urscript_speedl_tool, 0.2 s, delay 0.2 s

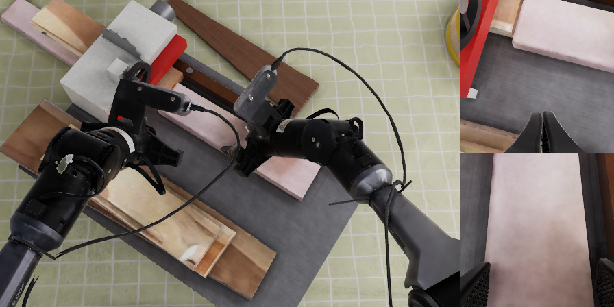R 15 815 343, -55 76 35, 54 0 84, 63. L -124 728 303, 17 86 48, 94 0 -33, 0. Camera 934, 0 93 36, 100 0 0

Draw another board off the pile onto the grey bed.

speedl(in_tool([0.013, 0.001, 0.011, 0.00, 0.00, 0.00]), a=5) # right
rq_move(132) # right
speedl(in_tool([0.013, 0.011, 0.010, -0.02, -0.04, -0.01]), a=5) # left
rq_move(255) # left
